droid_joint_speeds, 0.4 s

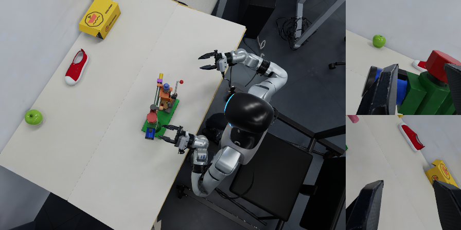R joints 18 -57 -29 -25 19 -12 33, 268 -213 188, 81 56 -19, 50 -48 72, 41. L joints -14 46 -45 -47 -26 -14 79, 270 149 203, 96 23 17, 14 -90 41, 39. Camera 156 274 1159, 11 -21 -97, -88 -47 0

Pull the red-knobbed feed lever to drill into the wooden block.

[0.18, 0.05, -0.16, -0.31, 0.35, 0.59, -0.22, 0.47, 0.26, 0.00, 0.64, -0.25, -0.46, 0.05, 0.07, 0.51]
